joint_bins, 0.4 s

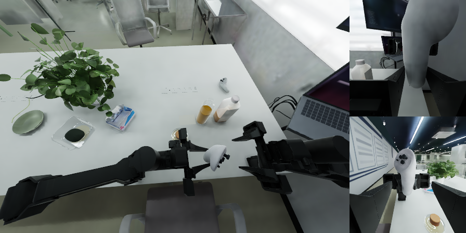R joints 72 13 21 -2 -14 1, 31 -76 293, 6 99 11, 100 -6 1, 70. L joints -78 42 16 31 12 -1, 31 3 256, 0 -100 9, -100 0 0, 31. Camera -1 114 603, 46 -3 -88, -7 -100 0

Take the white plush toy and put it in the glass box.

128 128 128 128 128 128 208 133 129 130 126 128 128 0
